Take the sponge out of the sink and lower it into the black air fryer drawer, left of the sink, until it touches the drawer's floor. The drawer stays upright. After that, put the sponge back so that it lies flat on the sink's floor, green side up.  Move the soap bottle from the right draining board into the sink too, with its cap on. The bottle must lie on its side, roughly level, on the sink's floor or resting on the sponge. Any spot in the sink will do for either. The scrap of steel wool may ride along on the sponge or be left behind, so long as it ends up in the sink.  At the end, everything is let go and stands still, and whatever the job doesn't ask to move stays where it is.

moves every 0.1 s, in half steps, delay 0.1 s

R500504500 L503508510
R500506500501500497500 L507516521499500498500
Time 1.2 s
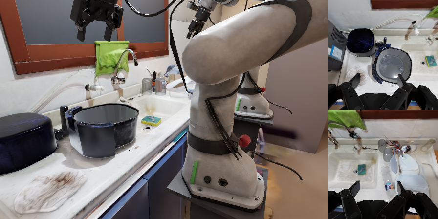C520 R541495549459588523550501587088e663449460 L450497393460589523552501586088e588449332

R498514501502498495500 L514530545498498496500
R498520501501498493500 L519542567498496496500
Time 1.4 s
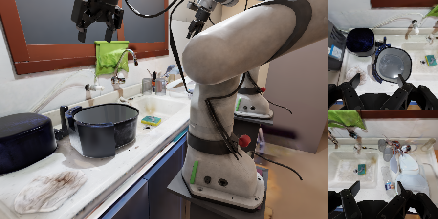C520 R541495549459588523550501587088e663449460 L451498393461589522552502586088e588449332

R496522502502498490500 L520544578500496496500
R496526502503496487500 L519550585502496495500
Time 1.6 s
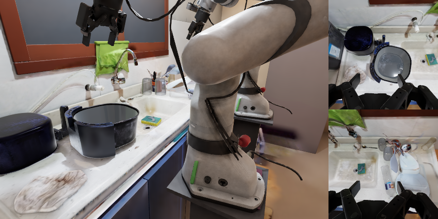C520 R541497549460589522550500587088e662449460 L453501397462590521551502586088e587448332

R496530505503496485500 L521552588502496495500
R496534505505496484500 L520554591501494493500
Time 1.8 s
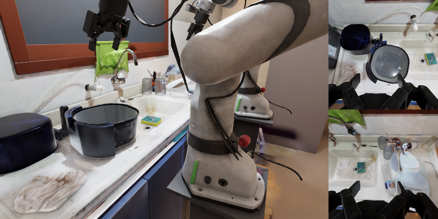C520 R540499548462590522549500587088e661447461 L454505402463591520551502586088e586447333

R497526504504496487500 L515540573502496495500
R496530505504496487500 L516542575502496495500
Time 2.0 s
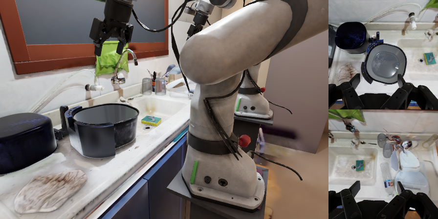C520 R540501548465591522549498587088e659446462 L456509407464591518550502586088e583444334

R497532506505494484500 L516544579502496495500
R495538507505494484500 L521550588502494495500
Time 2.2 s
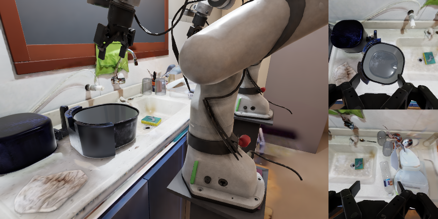C520 R540504548468592522548496588088e658444462 L457512411465592518550502587088e581442335

R495532507506496486500 L518540574502496495500
R494534505506494486500 L519544576503496494500
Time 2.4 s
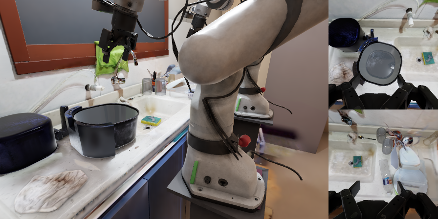C520 R540506548471593521547494588088e656442463 L459515417466592517549503587088e579439337

R493536508505494484500 L519544580503494494500
R493540508505494484500 L522548590503494494500
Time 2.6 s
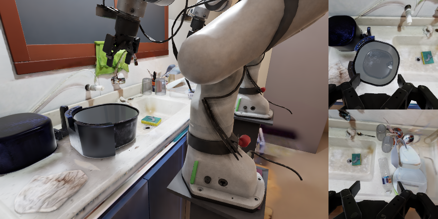C520 R540509548475594521546492589088e654441464 L460519420467593516549502587088e576437339

R491530509504496487500 L517538577502496495500
R491532509506496486500 L517540581501496493500
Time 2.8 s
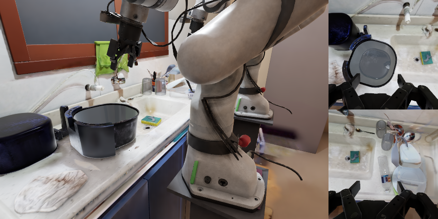C520 R540512548478595521544490589088e652439465 L462523425468593515548502588088e573435341

R491534509506496486500 L517540586503494492500
R491536509507496483500 L522546595503494492500
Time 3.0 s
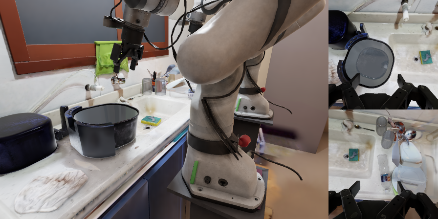C520 R540515548481596521543489590088e650437466 L463526429469594514548503588088e570432344

R491528509507496487500 L517536581503496492500
R491530509506498486500 L519540585503496492500
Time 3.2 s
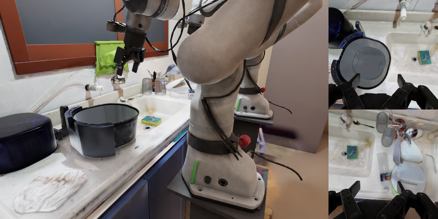C520 R539518548485597521541486590088e648435467 L465529434470594513547503588088e566430347

R490532512506498486500 L521542588503494492500
R490536512505498484500 L523548596503494492500
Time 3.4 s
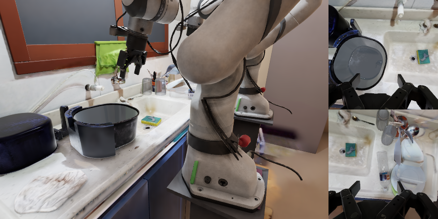C520 R539521548488597522539485591088e646434468 L466532438471595513547502588088e563428350

R490526512505498488500 L516538579503496494500
R489528514504498487500 L512542579501494493500
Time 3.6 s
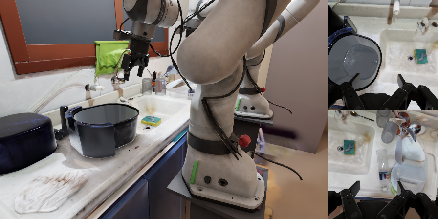C520 R539524548491597522537483591088e643432470 L469536444473595512546502589088e559426354

R490528516506498486500 L510544580501494493500
R490532516507498483500 L512548588499494494500
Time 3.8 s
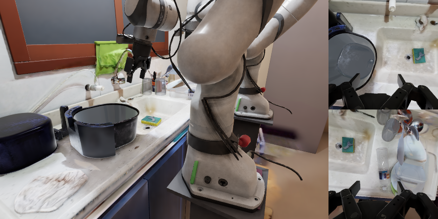C520 R539526547494597522536482592088e641431471 L470539448475596512545501589088e555425358

R489524517506500486500 L507538575500496496500
R489526517506500486500 L507542580500496496500
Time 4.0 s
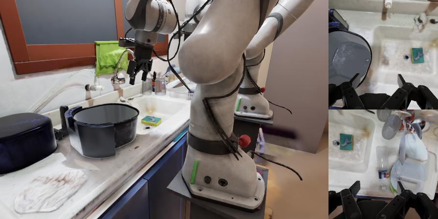C520 R539529547498598522534480592088e638429472 L472542453476596511545501590088e551424362

R490526519506500486500 L507544584502496495500
R490532521507498483500 L511550591502494495500
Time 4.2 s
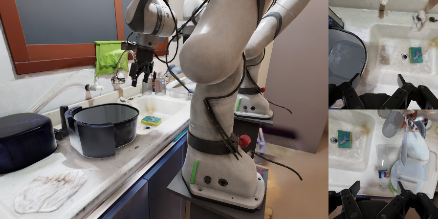C520 R539532547501597522532478592088e635428474 L473545457477597510544501590088e546423366

R490524521507498487500 L509540579502496495500
R491526522506498486500 L511542582502496495500
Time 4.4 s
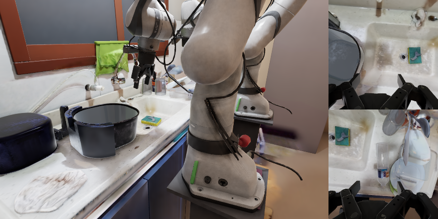C520 R539535547505597523530477592088e632426475 L475549462478597509543502590088e541423370

R492528524506500486500 L513544586502496495500
R492532524505498484500 L516550595501494493500
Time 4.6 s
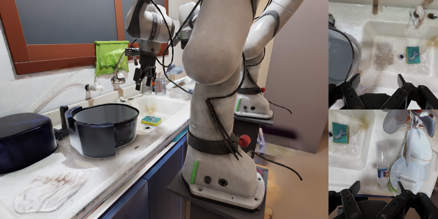C520 R539537547508597523529475593088e629425477 L476552466479597508543502590088e535423374

R491524522504500487500 L515540580503494492500
R489528522504500487500 L516546582502494490500
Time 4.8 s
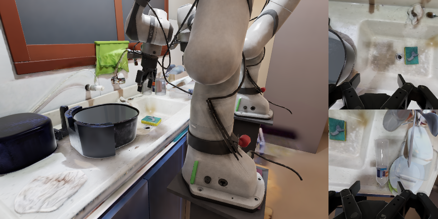C520 R539540548512596524527474593088e625424479 L477555471479597507542502591088e529424377

R490530523506498486500 L514548583500494491500
R492534524507498483500 L516554588500494491500
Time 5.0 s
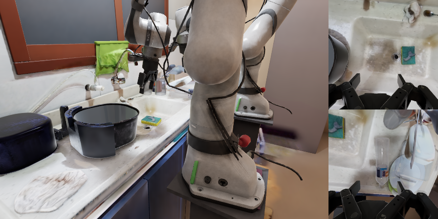C520 R539542548515596524525473593088e622423481 L478558476481598508542501591088e522425380

R491526522505498488500 L516544575499496494500
R491532522505500493500 L515550573498496492500
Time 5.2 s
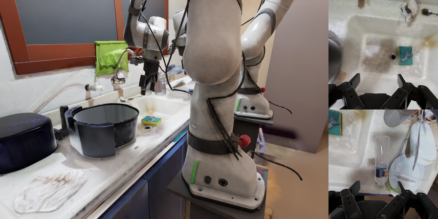C520 R539545549519595525523471593088e618423483 L480562481483598508541500591088e515428384

R492536524 L511554573496494493500
R494542523 L510560580495494494500
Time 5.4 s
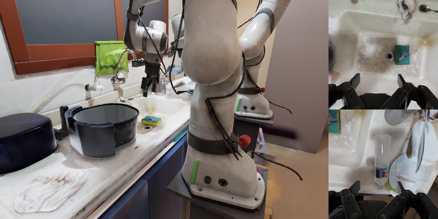C520 R539548549521595525522471593088e615422484 L482565485485599508541499591088e509430387

R495532521 L506548569496494497500
R497536520 L505556570496494497500
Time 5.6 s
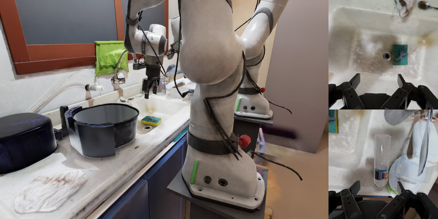C520 R539551550521594525522470593088e613422486 L483569490487599507540499592088e505434391

R499540521 L502560569496494497500
R501546520 L500568574495496498500
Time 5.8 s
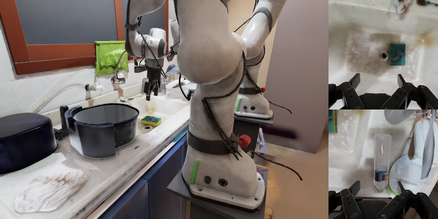C520 R538554551521594525522470593088e610422488 L484573494488599506539499592088e501437396

R502538517 L499554564
R503536514 L497560564
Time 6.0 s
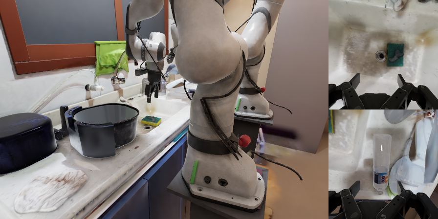C520 R539557552521594525522470593088e608422490 L485578498490599505539499592088e498441400

R502534517 L494566566
R504536516 L491572570
